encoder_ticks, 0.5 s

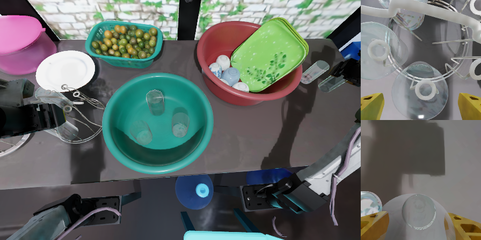R joints -44 140 127 -45 -2 -5, 440 -720 88, 42 -33 -85, -61 -79 0, 52. L joints 17 68 62 -63 3 5, 250 380 177, 37 6 -93, 20 -98 2, 69. Camera 65 29 570, 39 -7 -92, -7 -100 4
1551,3641,3491,1536,2020,1987,52,2246,2824,2757,1333,2083,2103,69

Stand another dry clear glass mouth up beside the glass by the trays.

1551,3636,3464,1562,2018,1989,40,2250,2818,2695,1394,2086,2110,68
